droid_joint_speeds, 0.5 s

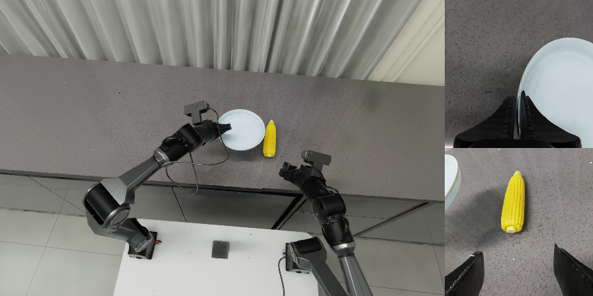R joints 19 39 -42 -2 43 27, 221 -213 153, 77 20 -61, 1 -95 -30, 53. L joints -38 84 -74 17 43 -62, 343 45 146, 63 -28 -73, 7 -91 41, 3. Camera -152 -6 914, 48 3 -87, 8 -100 1

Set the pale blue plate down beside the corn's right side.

[0.25, 0.72, -0.76, -0.02, 0.29, 0.42, 0.69, 0.00, 0.01, -0.02, 0.00, 0.01, 0.00, 1.00]
